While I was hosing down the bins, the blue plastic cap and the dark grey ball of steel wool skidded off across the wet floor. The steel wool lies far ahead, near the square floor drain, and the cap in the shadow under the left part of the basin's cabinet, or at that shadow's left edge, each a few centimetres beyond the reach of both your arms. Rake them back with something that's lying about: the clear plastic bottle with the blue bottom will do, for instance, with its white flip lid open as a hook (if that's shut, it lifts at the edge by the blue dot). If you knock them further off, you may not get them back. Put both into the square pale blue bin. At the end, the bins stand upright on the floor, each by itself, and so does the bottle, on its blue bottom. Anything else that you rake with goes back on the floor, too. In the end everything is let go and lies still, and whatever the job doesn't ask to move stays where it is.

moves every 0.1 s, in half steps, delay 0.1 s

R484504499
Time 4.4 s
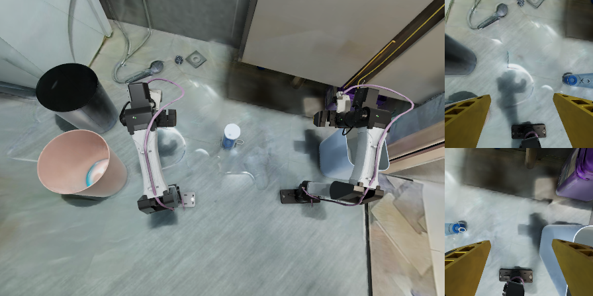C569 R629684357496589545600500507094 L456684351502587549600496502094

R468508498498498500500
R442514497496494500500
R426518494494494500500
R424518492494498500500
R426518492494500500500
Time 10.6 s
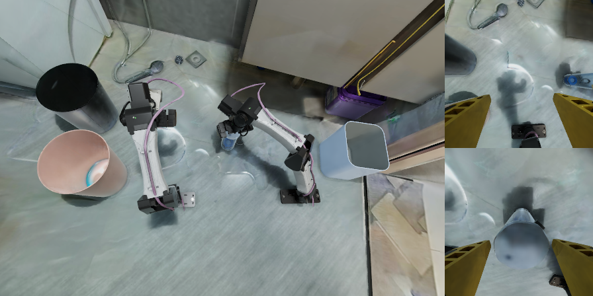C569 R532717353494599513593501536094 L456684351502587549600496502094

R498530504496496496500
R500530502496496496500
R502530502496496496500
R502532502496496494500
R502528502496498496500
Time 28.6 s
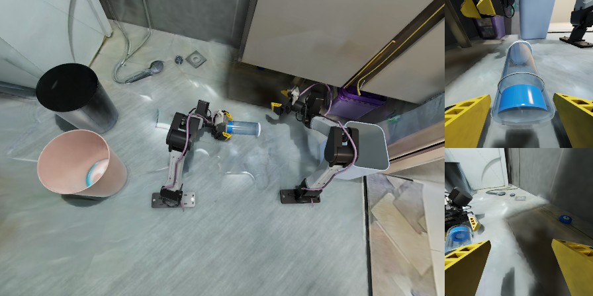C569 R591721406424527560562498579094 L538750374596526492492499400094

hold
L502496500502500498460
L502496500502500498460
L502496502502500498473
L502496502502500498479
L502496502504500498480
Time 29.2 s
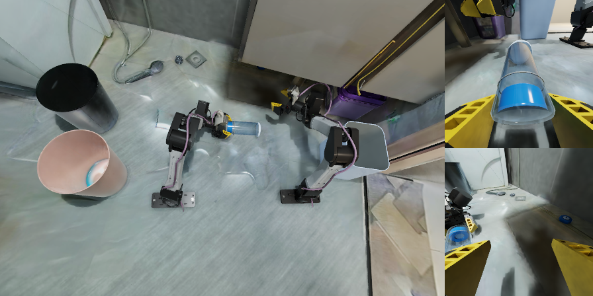C569 R591721406424527560562498579094 L538750374596526492492498400071

L502496502504500498480
L498480504
L494466506
L477444521506498504490
L460420534508494506490
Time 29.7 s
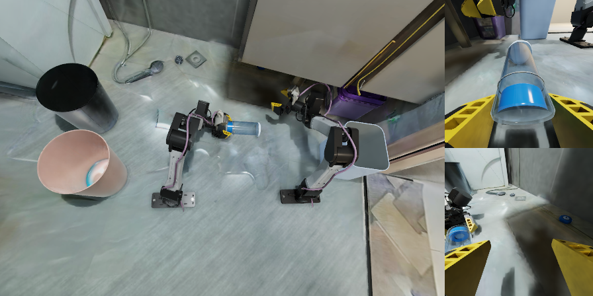C569 R591721406424527560562498579094 L538749374596528492493497400071

L443418553517488513490
L429422565523484515490
L433440557523486515490
L435454555523484517490
L433458555525484519490
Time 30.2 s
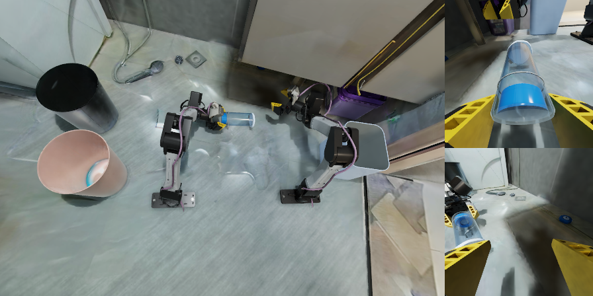C569 R591720406424527560562498579094 L526743385592538505503504400071

L435452559527484519490
L431440569531482522490
L429432571533482522490
L431430567531482522490
L431428567531482522490
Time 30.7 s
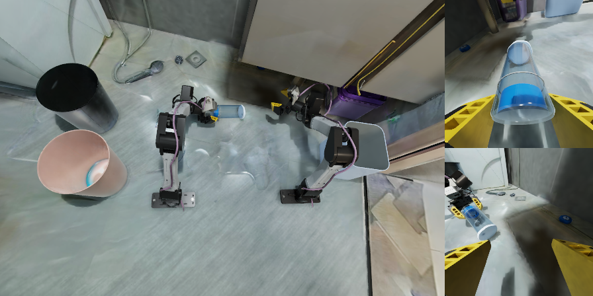C569 R591720406424527560562498579094 L515742395585549519513515402071

L429426567531482522490
L431424567531482522490
L427418569531482522490
L427414569531480522490
L427412567531480524490
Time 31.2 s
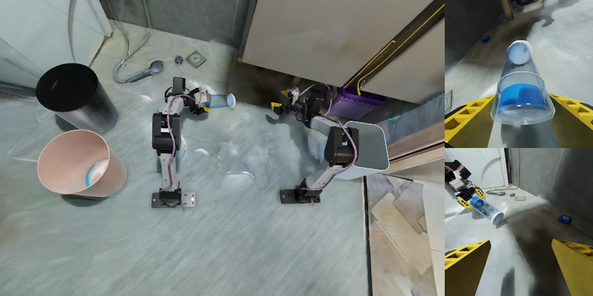C569 R591720406424527560562498579094 L502737407575557534522528407071

L425412566531480524490
L425412566531480526490
L425410566531480524490
L421416566531480526490
L419424566529478525490
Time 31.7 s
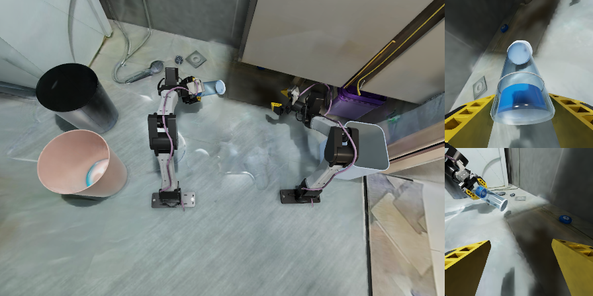C569 R591720406424527560562498579094 L490728419561561551528543414071

L421432566527478525490
L419444568527478525490
L417456570525478527490
L419466566523478527490
L417468570523476527490
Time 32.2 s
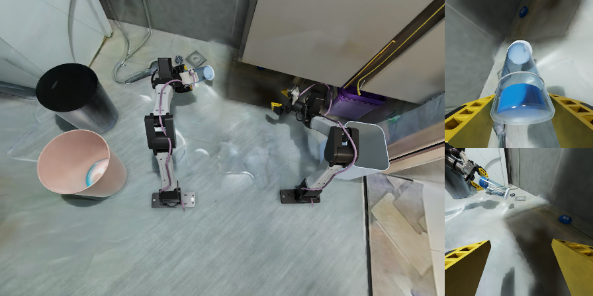C569 R591720406424527560562498579094 L477721430544562565531558424071

L412464572527476529490
L417462570527478527490
L412464574529476527490
L410466578533476530490
L414464576533476530490
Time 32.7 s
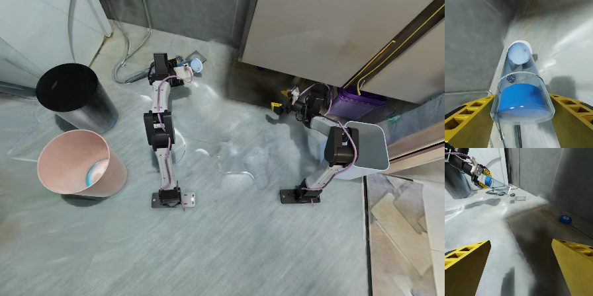C569 R591720406424527560562498579094 L464722441526562574530567433071

L412468578533476530490
L408468580535476532490
L410464578537476530490
L415464570535476530490
L423460560533480526490
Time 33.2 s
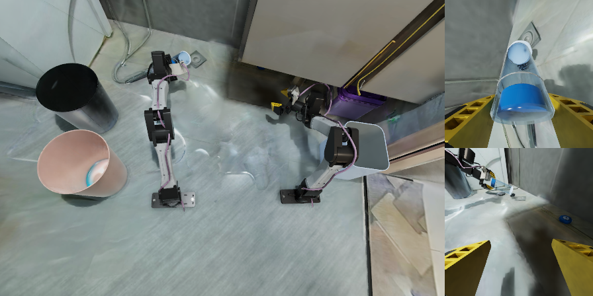C569 R591720406424527560562498579094 L452728452508558581527577442071

L431454555531482524490
L440448549531484522490
L444446543529486519490
L452446536525488515490
L454448532523490513490
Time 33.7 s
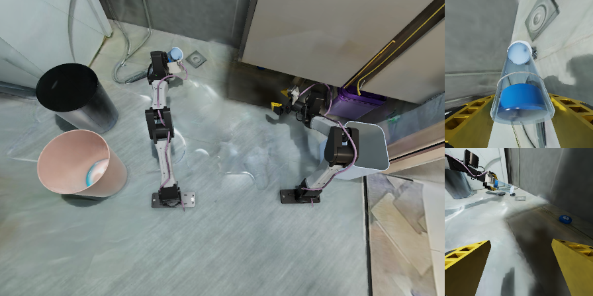C569 R591720406424527560562498579094 L445730458498553585523583449071

L457450530523490513490
L457454528523490513490
L459454528523490513490
L459454528521490511490
L463452524522492509490
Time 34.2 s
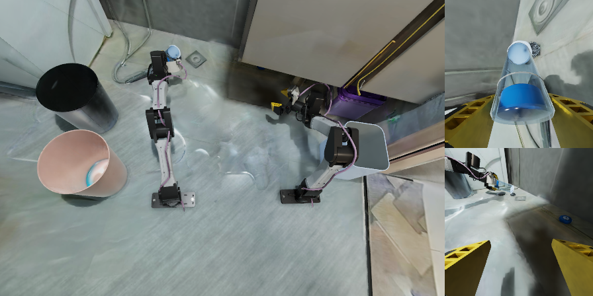C569 R591720406424527560562498579094 L442731461494550586521585452071

L467450518520494509490
L469448515518494507490
L471448515518494507490
L473448515518494507490
L473448515518494507490
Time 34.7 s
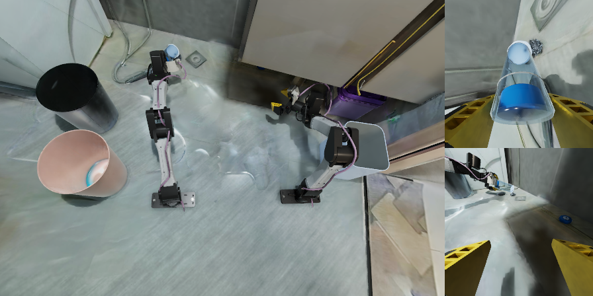C569 R591720406424527560562498579094 L441730462492549587521586454071

L475452513518496505490
L484464509514496505490
L492480506508498502490
L502490502
L506496500
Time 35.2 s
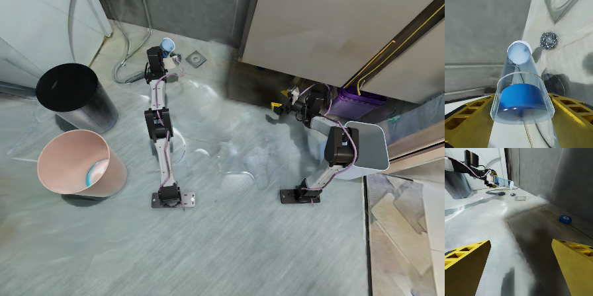C569 R591720406424527560562498579094 L437725463489543590520589460071

L506498500
L506498500
L506498500
L504498500
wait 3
L502504498
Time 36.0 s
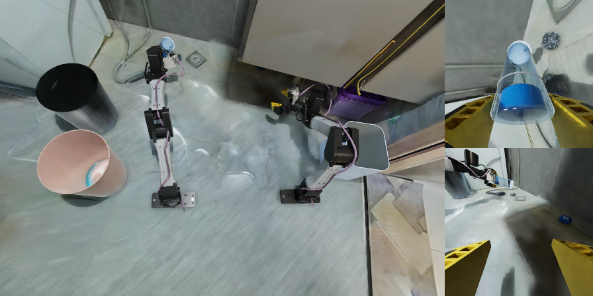C569 R591720406424527560562498579094 L437724463488542590520590461071

L502504498
L500504498
L496512502500504504490
L494520506502506508490
L489536514503512518490
L485554521507516524490
L479566521507516524490
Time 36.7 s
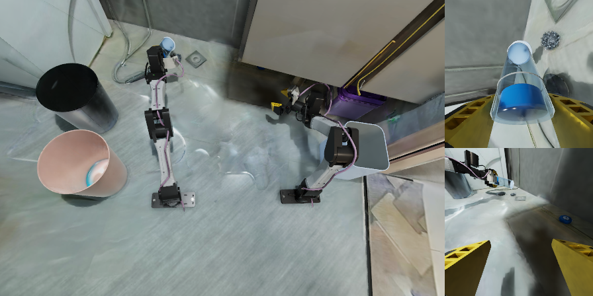C569 R591720406424527560562498579094 L437727465490540591512591461071

L477562519507514522490
L489538512507512516490
L504514508510512510490
L524498501510514506490
L536504496506518504490
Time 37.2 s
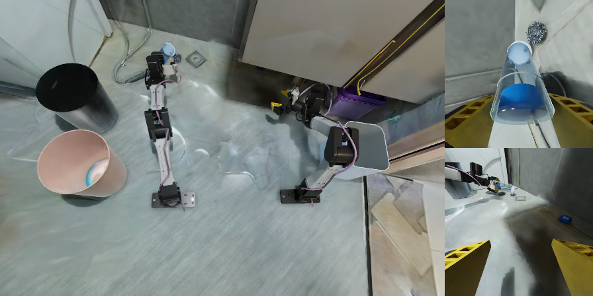C569 R591720406424527560562498579094 L435736467492538592501593462071

L545506488504524502490
L549492482502530500490
L557494477500536498490
L559494475502540498490
L559496471502544498490
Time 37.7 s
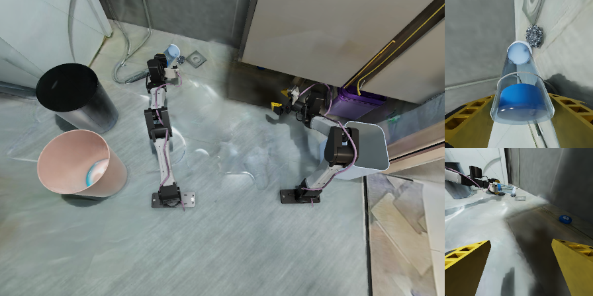C569 R591720406424527560562498579094 L443738465506534594495594466071

L560496469504546498490
L564496465502548494490
L560496459500548492490
L558496455495548486490
L560496451491548480490
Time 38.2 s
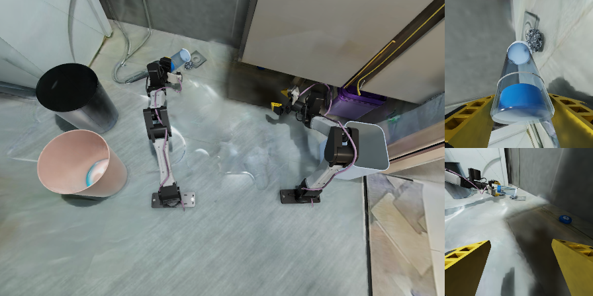C569 R591720406424527560562498579094 L451740461528531591490595470071

L561496441483544473490
L561496433477540469490
L560494417472530467490
L561494407468520464490
L546490424473514473490
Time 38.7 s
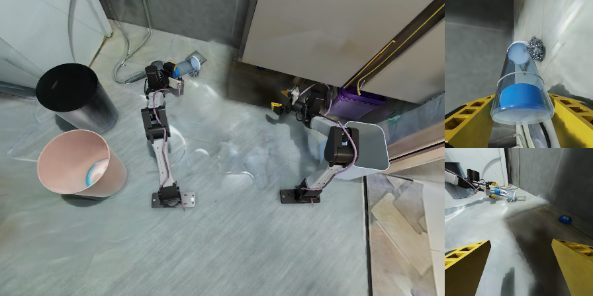C569 R591720406424527560562498579094 L461741449550534579499592461071

L544488426473506475490
L544488422473502475490
L542486426475500477490
L548486424475500477490
L552488420475498477490
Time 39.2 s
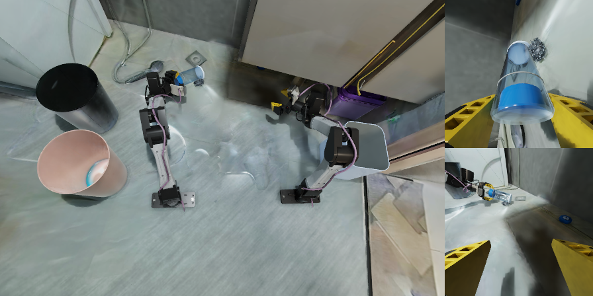C569 R591720406424527560562498579094 L466741438553538576509586450071

L546488428477498479490
L546488424475496477490
L544490422473494477490
L538490428477494479490
L540490426475494479490
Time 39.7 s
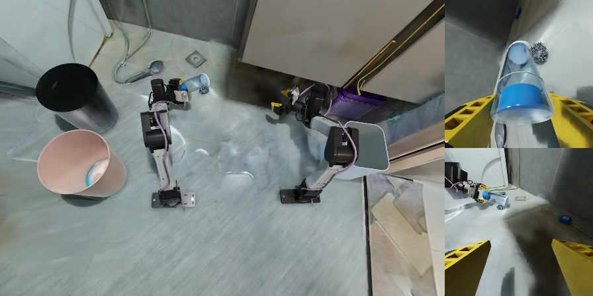C569 R591720406424527560562498579094 L474741423556543571521576438071

L542492422473494479490
L538492428477494481490
L542492424475494479490
L542494418475494479490
L536494428479494481490
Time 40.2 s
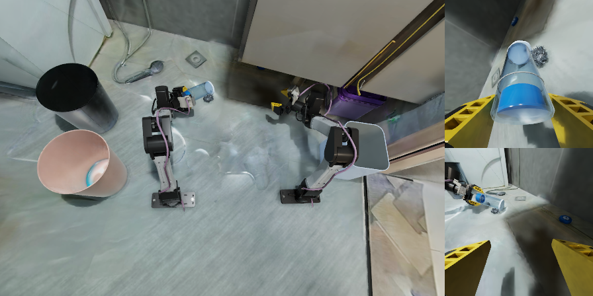C569 R591720406424527560562498579094 L480741412558546568530565430071

L540494424481496483490
L540494426485496485490
L536494428487498487490
L533492434492498492490
L527494445494498494490
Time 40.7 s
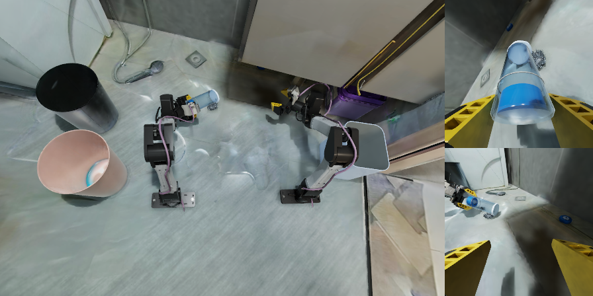C569 R591720406424527560562498579094 L487741398559548565536556426071

L524494449
L522494457
L518494461
L514494467
L514494469
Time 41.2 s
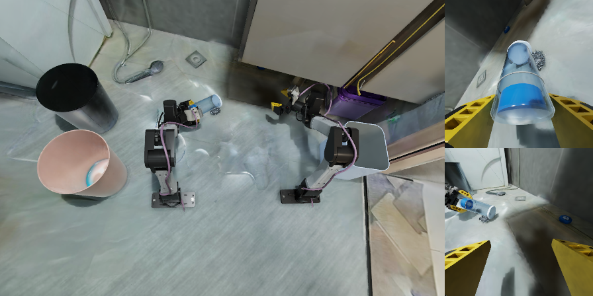C569 R591720406424527560562498579094 L490741393559548565537555425071

L513494471
L514494469
L516496467
L511496473
L509496478
